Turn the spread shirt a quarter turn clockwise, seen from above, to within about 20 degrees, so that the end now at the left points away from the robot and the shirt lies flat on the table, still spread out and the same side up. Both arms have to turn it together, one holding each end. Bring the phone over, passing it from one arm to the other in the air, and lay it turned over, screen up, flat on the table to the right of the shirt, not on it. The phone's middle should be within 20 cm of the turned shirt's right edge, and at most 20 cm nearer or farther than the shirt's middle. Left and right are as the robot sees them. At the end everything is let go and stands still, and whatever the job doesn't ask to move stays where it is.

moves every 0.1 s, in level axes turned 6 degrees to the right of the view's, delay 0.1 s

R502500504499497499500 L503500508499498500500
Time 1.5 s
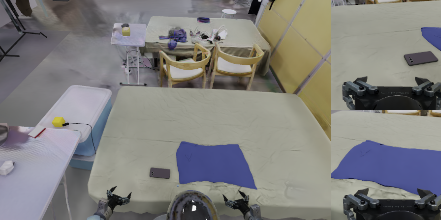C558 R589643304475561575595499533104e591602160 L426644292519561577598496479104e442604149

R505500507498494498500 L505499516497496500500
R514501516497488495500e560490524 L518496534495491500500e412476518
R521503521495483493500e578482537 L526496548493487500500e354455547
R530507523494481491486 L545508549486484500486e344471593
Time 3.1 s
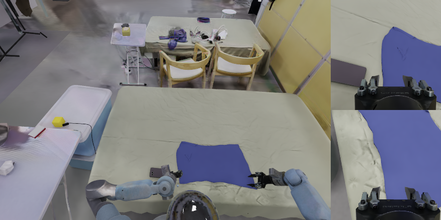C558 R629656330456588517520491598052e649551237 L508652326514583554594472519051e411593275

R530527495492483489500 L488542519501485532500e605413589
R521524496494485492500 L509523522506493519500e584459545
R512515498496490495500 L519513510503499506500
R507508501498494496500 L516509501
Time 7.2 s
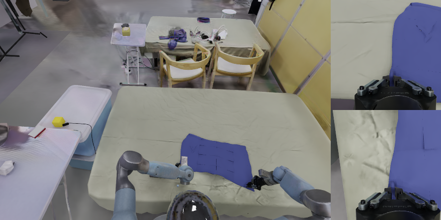C558 R630677327469595507521500598009e644543259 L511676360495582557600504503011e437574300

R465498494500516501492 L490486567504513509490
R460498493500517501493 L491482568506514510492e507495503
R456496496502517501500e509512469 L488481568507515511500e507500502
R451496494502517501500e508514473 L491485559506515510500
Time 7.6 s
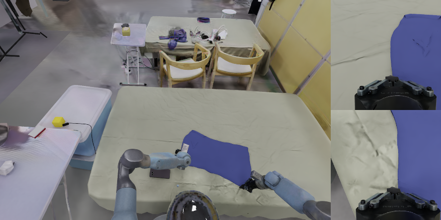C558 R615678322472595515547500588000e648544248 L511671388500578563596519477000e440572301

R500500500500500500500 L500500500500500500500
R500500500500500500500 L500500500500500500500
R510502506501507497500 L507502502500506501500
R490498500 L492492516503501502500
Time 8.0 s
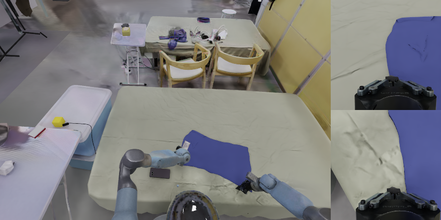C558 R610679320472595516552501585000e649547244 L513672391503578563593520470000e441573302

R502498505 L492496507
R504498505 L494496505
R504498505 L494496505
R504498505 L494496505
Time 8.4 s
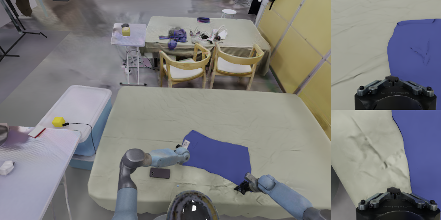C558 R609679320472595516552501585000e649547243 L512671391503577563593521470000e441572302

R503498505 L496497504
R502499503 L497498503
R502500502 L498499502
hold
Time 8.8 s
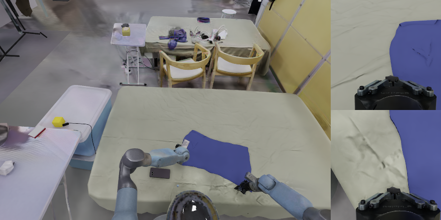C558 R610678321472595517553500585000e649547243 L511671392502577564593521471000e441572302

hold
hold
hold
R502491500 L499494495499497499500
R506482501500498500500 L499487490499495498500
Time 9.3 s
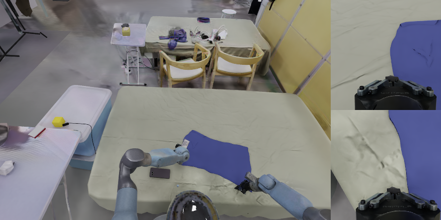C558 R611677321473595516552501585000e649548242 L510670392501577564594522473000e439572301

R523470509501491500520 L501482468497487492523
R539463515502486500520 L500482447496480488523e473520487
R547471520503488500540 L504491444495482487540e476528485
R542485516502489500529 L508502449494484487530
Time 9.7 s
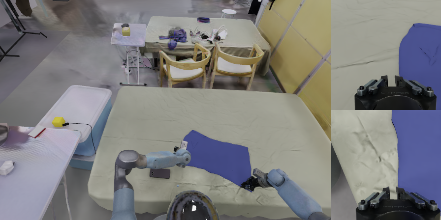C558 R622665325469594513537499593025e650548239 L508663377495579561600509496027e433575299

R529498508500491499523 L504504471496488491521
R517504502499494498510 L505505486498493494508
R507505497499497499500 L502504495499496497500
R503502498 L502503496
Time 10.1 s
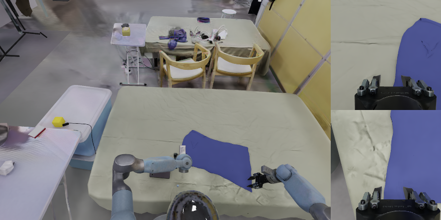C558 R629664327469594510527498596048e649545244 L508665370495582558600500509047e431581296

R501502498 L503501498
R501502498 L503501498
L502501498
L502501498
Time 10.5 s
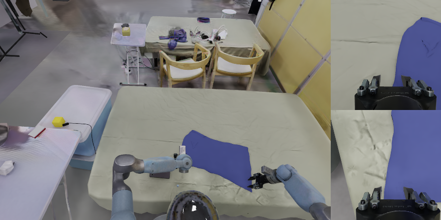C558 R630665327469594510527499596048e649545245 L508665370495582557600500510047e431581296

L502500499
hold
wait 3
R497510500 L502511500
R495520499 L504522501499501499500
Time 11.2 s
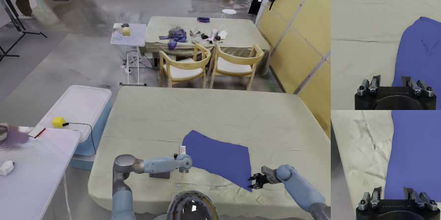C558 R629666328468594511528498596048e648544247 L509666370495582557600499509047e431582296

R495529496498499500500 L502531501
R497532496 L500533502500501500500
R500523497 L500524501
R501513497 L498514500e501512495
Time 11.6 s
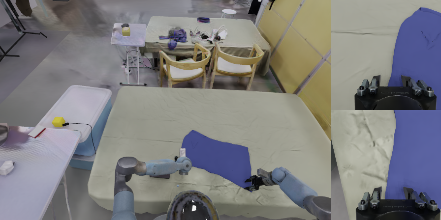C558 R627676327468594510527499596048e646544254 L511677370497582557600498508047e433586295

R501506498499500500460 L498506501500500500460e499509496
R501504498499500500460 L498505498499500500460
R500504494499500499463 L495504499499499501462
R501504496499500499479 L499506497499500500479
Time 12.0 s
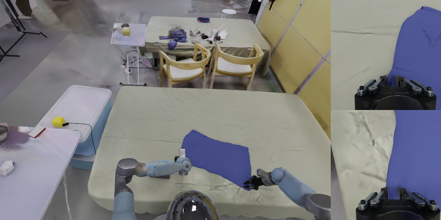C558 R627677327468594509527500596009e645544256 L509677371496582557600499509013e434588294

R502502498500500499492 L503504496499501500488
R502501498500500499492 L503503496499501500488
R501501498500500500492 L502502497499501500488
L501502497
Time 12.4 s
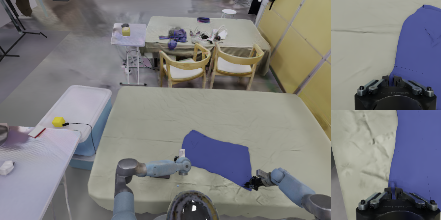C558 R628678327468594510527499596009e645544256 L510678371496582557600499508013e434589294

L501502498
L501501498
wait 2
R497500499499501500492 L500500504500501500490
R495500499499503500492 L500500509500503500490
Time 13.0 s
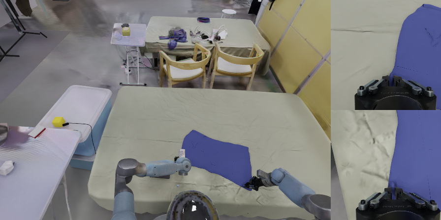C558 R628678326468594509528500596009e646544255 L510678371497583556600499507012e434588294

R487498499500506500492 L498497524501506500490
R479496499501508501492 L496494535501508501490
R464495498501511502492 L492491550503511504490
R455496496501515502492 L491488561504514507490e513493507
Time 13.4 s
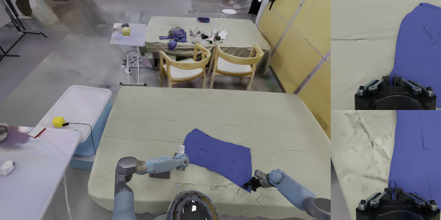C558 R623678326472595513540500592009e647545250 L512678381505583556600499493012e435585296

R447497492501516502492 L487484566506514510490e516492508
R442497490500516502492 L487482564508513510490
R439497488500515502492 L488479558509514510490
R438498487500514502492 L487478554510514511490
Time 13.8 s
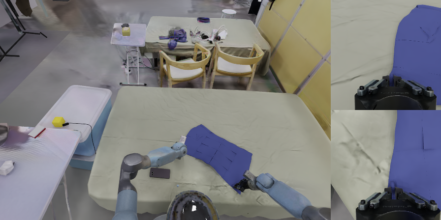C558 R603677323476595521562499578009e648547246 L511674402509579560594513469011e442581299

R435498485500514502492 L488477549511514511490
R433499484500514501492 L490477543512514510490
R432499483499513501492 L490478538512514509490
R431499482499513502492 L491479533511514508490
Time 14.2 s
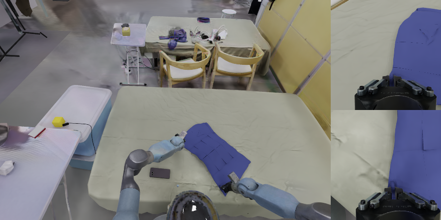C558 R580677319481594527579498561009e645547255 L510668416514572568582530451011e446576302

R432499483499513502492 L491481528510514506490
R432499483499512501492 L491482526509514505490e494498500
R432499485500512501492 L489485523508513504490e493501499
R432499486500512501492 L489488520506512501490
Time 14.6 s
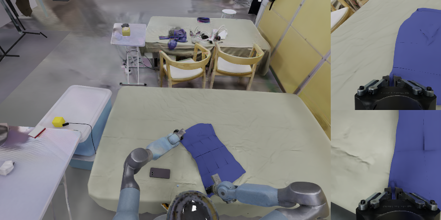C558 R554677314487594531590499543009e633550277 L510664423525566570567540438011e446574302

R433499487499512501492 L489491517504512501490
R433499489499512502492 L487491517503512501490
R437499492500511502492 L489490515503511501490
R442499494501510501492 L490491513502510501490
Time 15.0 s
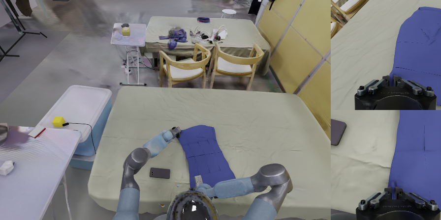C558 R530677310492595532597499525009e613559297 L508664426539565565554541427011e447575302

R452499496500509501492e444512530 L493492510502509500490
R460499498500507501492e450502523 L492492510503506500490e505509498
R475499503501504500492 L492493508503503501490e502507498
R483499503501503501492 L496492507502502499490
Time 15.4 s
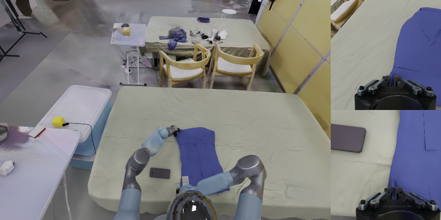C558 R515677307496595532599499515009e595564307 L507664427545565561546542422012e449577302

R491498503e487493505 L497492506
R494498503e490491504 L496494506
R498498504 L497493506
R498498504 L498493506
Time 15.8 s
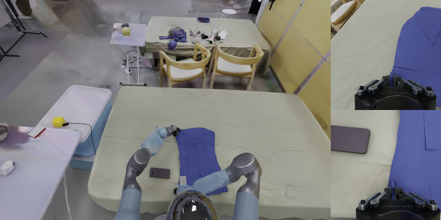C558 R513677307496595532599500514009e591563309 L507664427546565561545542421012e449578302

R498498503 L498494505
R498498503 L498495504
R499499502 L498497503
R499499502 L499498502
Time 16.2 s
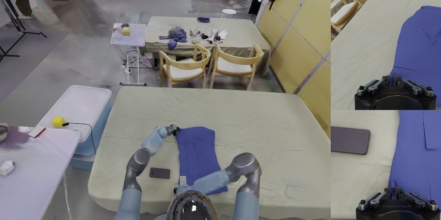C558 R513677308495594533599500513009e591563309 L506662428546564561545543422012e450578302

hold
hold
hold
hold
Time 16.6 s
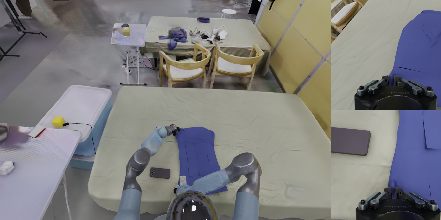C558 R512677308495594533599500513009e591563309 L506662429546564562545543422012e450578302

hold
R500500500500500500532 L500500499500500500529
R500500500500500500532 L500500499500500500529
R501500500500500500526 L499501499499500500524
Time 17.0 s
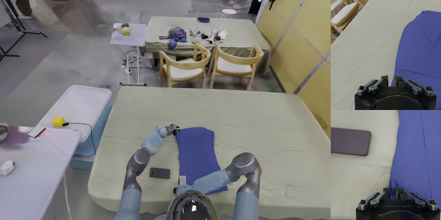C558 R512677308495594533599501513031e591563309 L507662429546564562545543422032e450578302

R502501499500500499509 L499502499499500501508
R502501499
hold
hold
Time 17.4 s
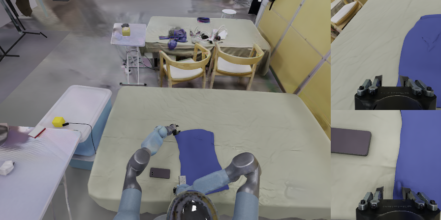C558 R512677308495594533599500513039e590562309 L506662429546564561545543422039e449577302

hold
R501492501 L497495494
R501483501 L493489489499501500500
R502467507502500507500 L484484471495506499500
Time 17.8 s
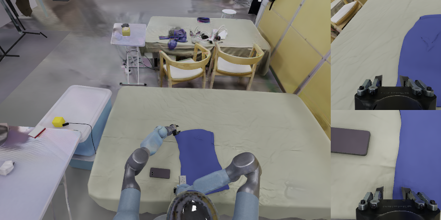C558 R513674308496594533599499513039e595560307 L505660427546565561545542421039e442573301

R503456512504500514500e547469482 L479482456492509499500
R507455517506501521500e570472464 L472485447491509499511
R508457519507500526500 L475489443492509499511e441482477
R514462520507501527508 L475495440493508500517e444489472
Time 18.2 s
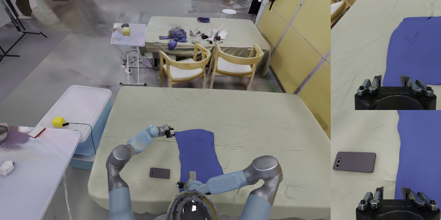C558 R515657316470587540595527514039e616552294 L493655407552571547535533412048e421564296

R514463523507501527508 L477494441493507498511
R514466526507501527519 L478496440493508498515
R516467531507502527515 L474498441494507499510
R517472534507502526523 L473502441494507500515
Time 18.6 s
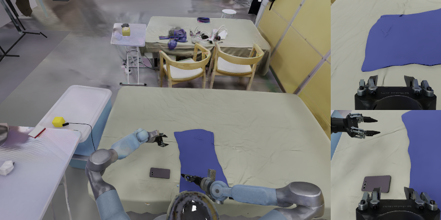C558 R519642326439563548577561518057e639552269 L482654384557574535527524407064e402559284

R517475536508502526516 L475503440493507499510e465501464
R515479535507502526523 L475505440493507499515e467505463
R514481536507503526516 L475506441493507499511
R509484534508502526523 L477510441493508499516
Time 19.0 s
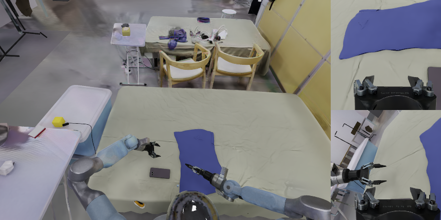C558 R524631339421528554547584525083e643556262 L471656360561576522517514403081e390559271

R505488531507502526515 L476513442492508499511
R502493525506502523511e478519539 L479517448491508499507e486508477
R499496520506501520505e475519539 L483519455492508499500e492512485
R496500512505500512500 L491517472494506499500
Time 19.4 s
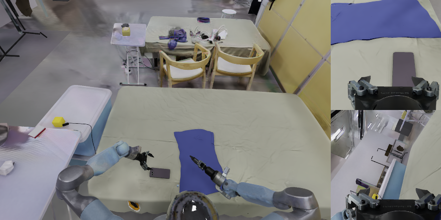C558 R524625348418493556515593533099e638563271 L463662338563577505505503400091e384559262

R498503509503501507500 L494515485495504500500
R499499504501500504500 L498508495497502500500
R499499502e495497508 L499503498
R500498501e496495506
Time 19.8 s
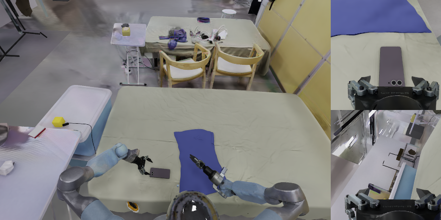C558 R524626350419487557510593534100e633567277 L462666335563577500501499400091e384561262

R498498500
R499498501
R499497501
hold
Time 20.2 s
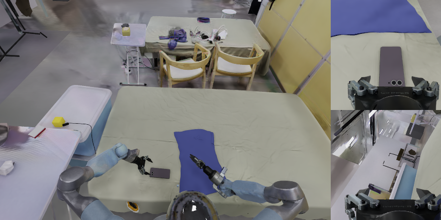C558 R523626350419487557510593535100e633566278 L462665335564577500501499400091e384561263

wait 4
L506506499
L514512499
L524522497
L529529496
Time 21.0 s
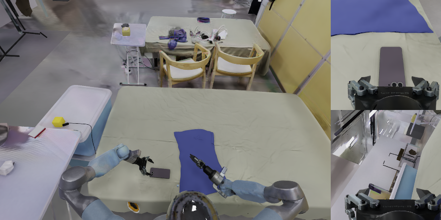C558 R523626351418487556509593535100e633566278 L467670335564577500502499400091e386564265

L523528495
L514523497e507516505
L506514500e503512501
L504507501
